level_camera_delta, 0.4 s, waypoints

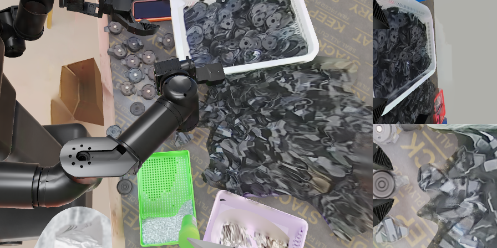R -26 1037 439, 0 100 0, 25 0 -97, 42. L -55 862 642, 96 26 -7, -7 0 -100, 94. Camera 1071, 0 93 36, 100 0 0

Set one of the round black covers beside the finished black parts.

R497499500500496500489
